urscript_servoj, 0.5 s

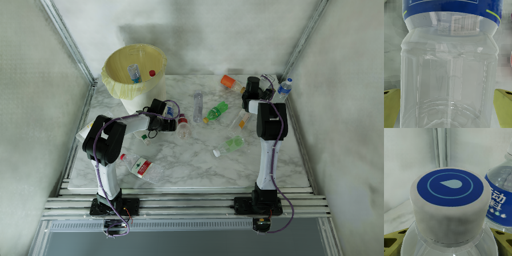R joints 2 135 88 27 46 17, 592 -433 109, 64 -73 -24, -76 -65 -1, 60. L joints -23 111 66 -18 0 -21, 395 117 27, 40 -20 -90, -11 -98 18, 82. Camera -168 -10 963, 51 -2 -86, -1 -100 1
servoj([0.0278, 2.3611, 1.5272, 0.4786, 0.8011, 0.2886]) # right
rq_move(90) # right
servoj([-0.4090, 1.9353, 1.1459, -0.3087, 0.0086, -0.3657]) # left
rq_move(32) # left

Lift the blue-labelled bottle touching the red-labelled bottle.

servoj([0.0291, 2.3394, 1.5275, 0.4384, 0.8014, 0.2921]) # right
rq_move(27) # right
servoj([-0.4104, 1.9295, 1.1491, -0.3243, 0.0071, -0.3619]) # left
rq_move(199) # left
